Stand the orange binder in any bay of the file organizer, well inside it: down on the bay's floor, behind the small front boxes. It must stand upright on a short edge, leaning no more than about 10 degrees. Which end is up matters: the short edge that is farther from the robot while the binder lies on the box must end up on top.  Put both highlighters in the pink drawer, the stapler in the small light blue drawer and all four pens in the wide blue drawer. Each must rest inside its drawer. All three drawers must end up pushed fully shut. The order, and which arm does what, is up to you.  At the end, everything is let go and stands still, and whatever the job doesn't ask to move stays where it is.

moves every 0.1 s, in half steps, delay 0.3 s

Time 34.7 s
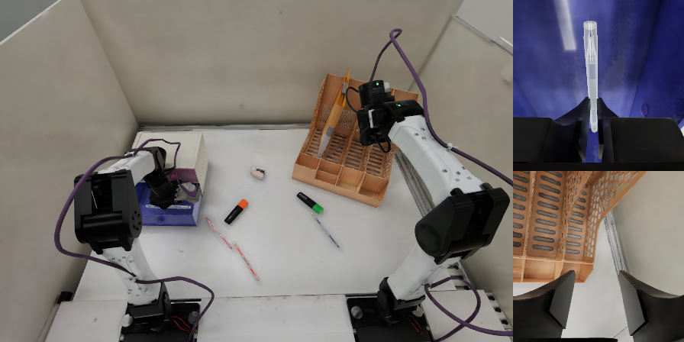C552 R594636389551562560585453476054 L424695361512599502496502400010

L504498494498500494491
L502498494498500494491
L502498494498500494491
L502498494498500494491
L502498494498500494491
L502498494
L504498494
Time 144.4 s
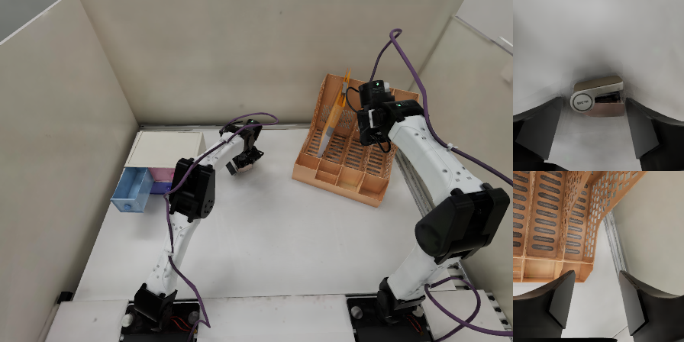C552 R594636389551562559585453476054 L484695412479588544581491557082

L504502500
L504500500
hold
hold
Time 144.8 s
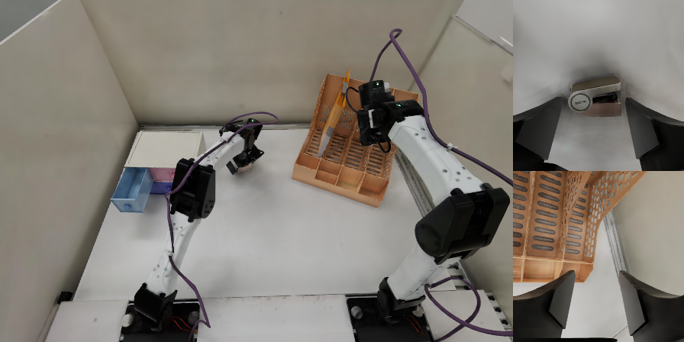C552 R594636389551562559585453476054 L484695412479588544581490558082

hold
L498496502
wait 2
L500498502500500500460
L500498500500500500460
L500498500500500500460
L500502498500500500460
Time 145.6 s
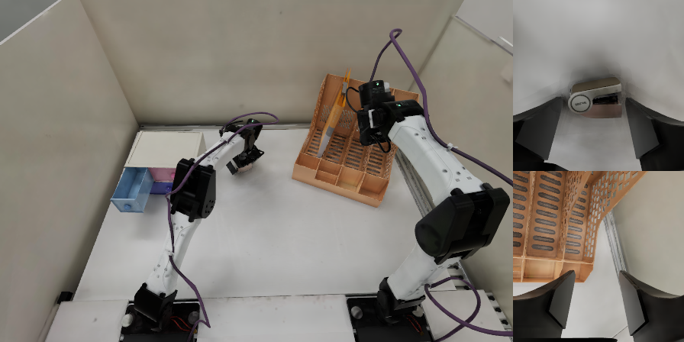C552 R594636389551562559585453476054 L484695413479587544580490559082

L495504490496500502460
L493506482492500503460
L489480479490498505490
L487454479490498505490
